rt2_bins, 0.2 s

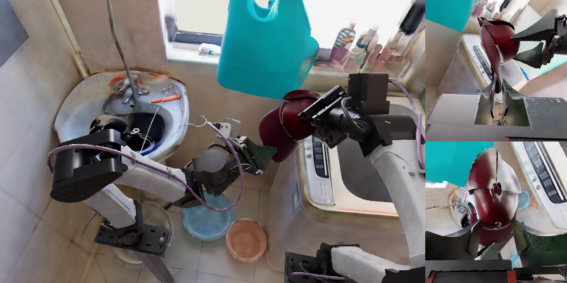R 299 -165 748, 73 21 -66, -36 -70 -62, 61. L 231 -73 701, 81 -58 9, -49 -59 64, 12. Camera -200 -7 1288, 58 12 -80, 19 -98 0

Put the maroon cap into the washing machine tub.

0 126 129 127 129 129 129 194 128 129 127 129 127 131 106
